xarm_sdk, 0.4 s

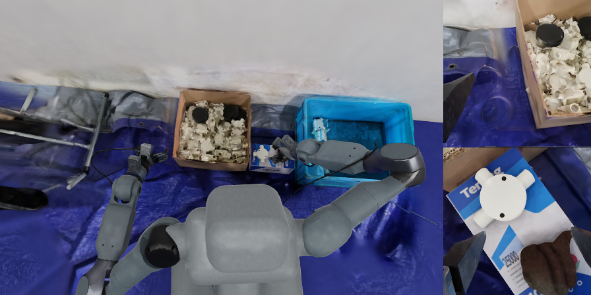R 401 -223 204, 27 29 -92, 77 -64 2, 80. L 413 334 361, 76 -21 -61, -25 -97 2, 101. Camera 19 40 1552, 30 0 -96, -4 -100 -1
right.set_servo_cartesian([401.0, -222.9, 204.3, 178.5, -22.9, 51.0])
right.set_gripper_position(672)
left.set_servo_cartesian([412.9, 333.5, 361.2, 177.7, -52.2, -12.6])
left.set_gripper_position(850)

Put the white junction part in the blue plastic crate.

right.set_servo_cartesian([396.4, -184.1, 201.7, 179.5, -30.1, 45.2])
right.set_gripper_position(680)
